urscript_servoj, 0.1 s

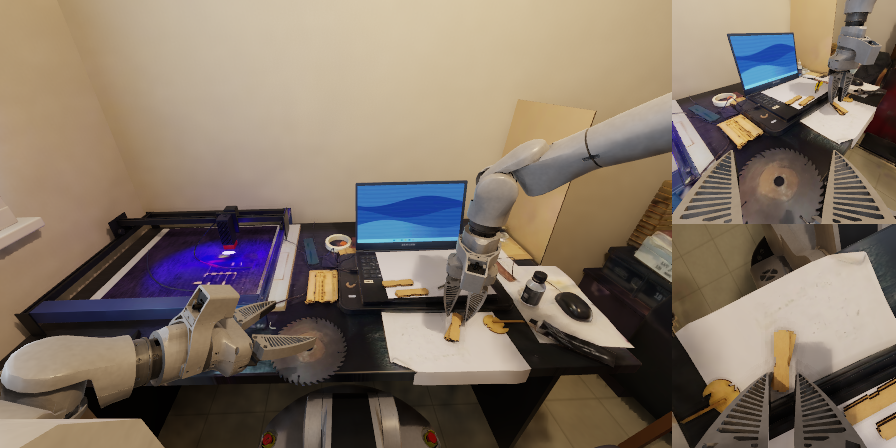R joints 31 -44 -146 -89 0 28 48, 243 -272 39, 0 1 -100, 44 90 1, 32. L joints 125 25 -22 -151 -15 44 -44, 140 124 131, 63 -62 -47, -71 -71 0, 119. Base. Camera -237 25 571, 87 1 -49, 0 -100 -2
servoj([0.5426, -0.7676, -2.5513, -1.5598, 0.0081, 0.4906, 0.8433]) # right
rq_move(187) # right
servoj([2.1767, 0.4277, -0.3787, -2.6393, -0.2543, 0.7688, -0.7647]) # left
rq_move(3) # left
set_base([0.000, 0.000, 0.0000])

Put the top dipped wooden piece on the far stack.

servoj([0.5426, -0.7685, -2.5513, -1.5606, 0.0031, 0.4906, 0.8432]) # right
rq_move(182) # right
